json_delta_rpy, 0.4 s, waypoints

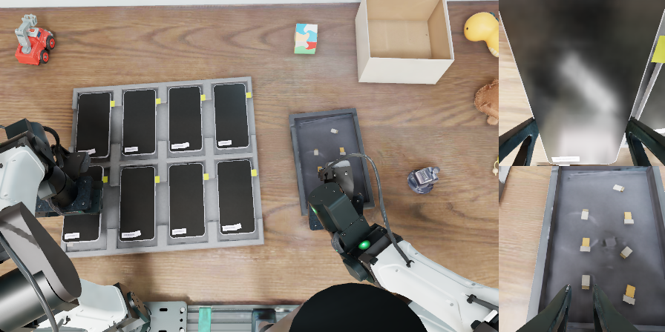R 251 -132 45, 68 8 -73, 10 -99 -1, 20. L 217 374 52, -10 -1 -99, 6 -100 0, 76. Camera 18 15 885, 33 1 -94, 0 -100 -2

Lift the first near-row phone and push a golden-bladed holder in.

{"right": {"position": {"x": -2.7, "y": -5.8, "z": -7.3}, "rotation": {"roll": -1.2, "pitch": 0.8, "yaw": -1.0}, "grip": 0.21}, "left": {"position": {"x": -0.9, "y": 1.2, "z": -14.1}, "rotation": {"roll": -0.7, "pitch": -1.8, "yaw": -0.3}, "grip": 0.65}}
